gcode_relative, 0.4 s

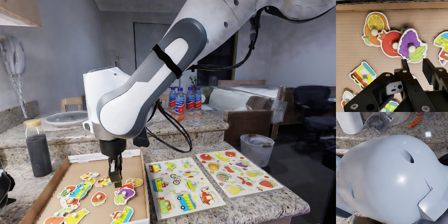R 484 363 76, 10 -5 -99, -97 23 -10, 26. Camera 10 421 413, 87 -43 -25, -44 -90 0

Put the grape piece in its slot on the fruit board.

G91 G1 X-1.8 Y-9.7 Z-30.0 A-0.9 B-10.0 C0.3 S26.6
